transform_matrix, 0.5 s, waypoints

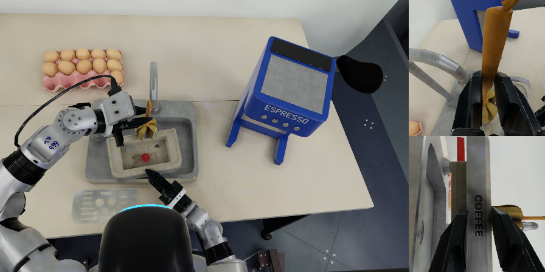R 269 5 97, 68 73 13, -15 -4 99, 21. L 343 8 268, 35 -86 -37, -93 -28 -23, 12. Camera 5 -4 858, 43 -17 -89, -7 -99 15
right matrix: -0.722 -0.152 0.675 0.269 0.687 -0.037 0.726 0.005 -0.086 0.988 0.131 0.097; gripper: 0.021
left matrix: -0.092 -0.932 0.352 0.343 -0.424 -0.283 -0.860 0.008 0.901 -0.228 -0.369 0.268; gripper: 0.012

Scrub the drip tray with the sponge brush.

right matrix: -0.725 -0.156 0.671 0.268 0.684 -0.042 0.728 0.006 -0.086 0.987 0.137 0.098; gripper: 0.000
left matrix: -0.079 -0.928 0.365 0.358 -0.433 -0.298 -0.851 -0.040 0.898 -0.226 -0.378 0.267; gripper: 0.000
